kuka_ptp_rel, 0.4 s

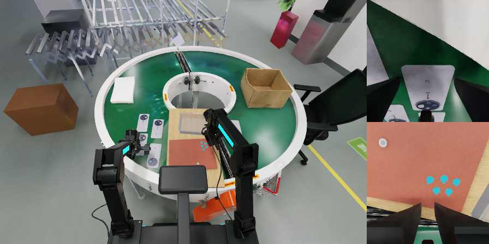R joints 16 125 113 -77 1 89, 411 -148 115, 0 0 -100, 97 26 0, 19. L joints 4 113 64 -17 3 4, 425 277 13, 42 0 -91, 1 100 0, 82. Camera -104 27 922, 64 -2 -76, -1 -100 2

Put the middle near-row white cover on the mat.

R: GRIP(19.7)
L: PTP_REL {A1 -4.43, A2 3.63, A3 14.77, A4 -18.16, A5 -1.70, A6 -3.05}
L: GRIP(83.8)
